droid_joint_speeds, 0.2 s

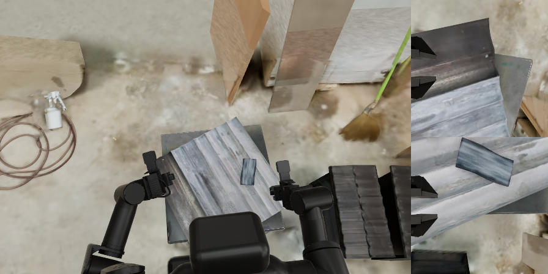R joints 12 -14 -6 -121 -32 88 -16, 330 -273 93, 34 1 -94, 4 -100 0, 23. L joints -9 28 -20 -92 84 54 46, 429 185 81, 36 -18 -91, 13 -96 24, 25. Camera 59 34 1376, 39 -2 -92, -10 -100 -2

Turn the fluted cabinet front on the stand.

[0.48, 0.37, -0.13, -0.31, 0.24, -0.04, -0.46, 0.88, -0.77, 0.01, -0.41, 0.90, -0.71, -0.02, -0.94, 0.88]
